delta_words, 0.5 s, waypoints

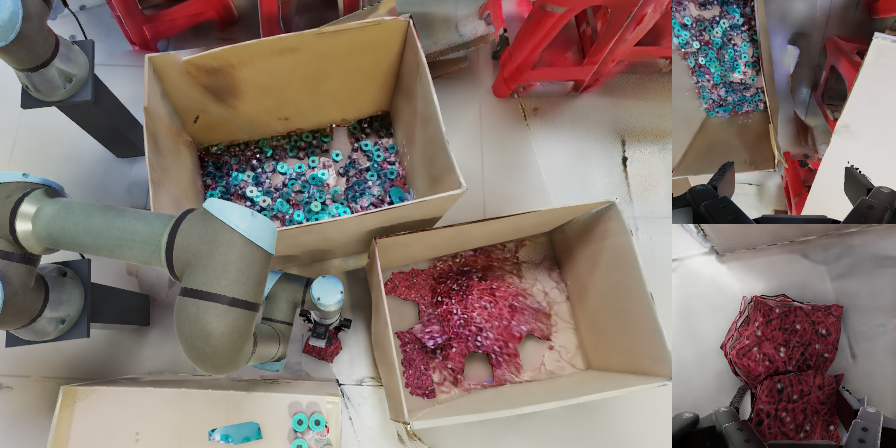R -33 1289 28, -5 97 -23, -97 1 25, 72. L -280 479 695, 48 87 4, -9 0 100, 88. Camera 1304, 0 97 25, 100 0 0

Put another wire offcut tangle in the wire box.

R left 1 down 3 near 2 tipaway 0 close 1
